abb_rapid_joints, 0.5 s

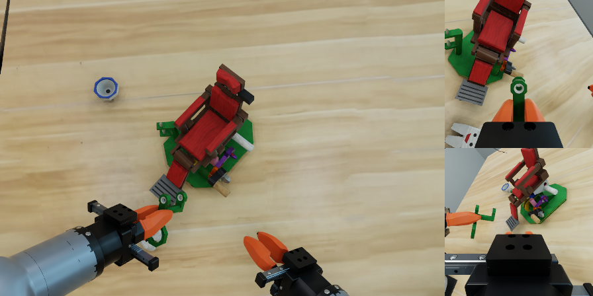R joints 89 91 -41 -5 -43 73, 175 -49 183, 69 50 -52, 20 -83 -53, 18. L joints -54 82 -44 3 -1 -31, 225 85 184, 41 -63 -66, -50 -76 41, 12. Camera 138 1 756, 30 -2 -95, -8 -100 0
T_ROB_R: MoveAbsJ [88.7,91.2,-40.5,-5.3,-43.0,72.5], vmax, fine, tool0;
T_ROB_R: g_MoveTo 18.3;
T_ROB_L: MoveAbsJ [-53.9,82.0,-43.6,3.0,-1.1,-31.3], vmax, fine, tool0;
T_ROB_L: g_MoveTo 11.8;

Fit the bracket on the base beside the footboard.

T_ROB_R: MoveAbsJ [85.3,87.2,-40.6,0.5,-40.2,72.5], vmax, fine, tool0;
T_ROB_R: g_MoveTo 18.8;
T_ROB_L: MoveAbsJ [-49.0,83.8,-47.7,8.7,-5.4,-23.0], vmax, fine, tool0;
T_ROB_L: g_MoveTo 0.0;
